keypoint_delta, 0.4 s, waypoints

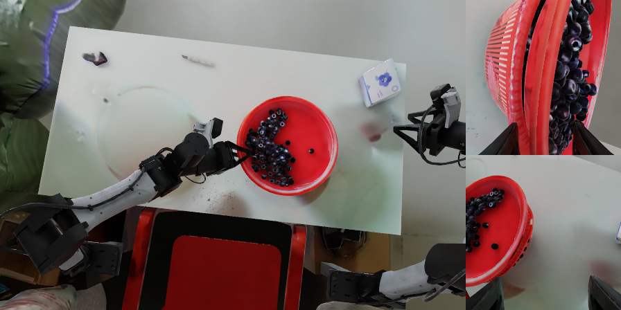R 397 824 217, -66 64 40, 72 39 57, 62. L 24 941 164, 84 50 21, 48 -87 11, 39. Camera 1060, 0 98 17, 100 0 0

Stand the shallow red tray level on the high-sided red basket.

R500500500503502503497498498 L450472486501498501495506500
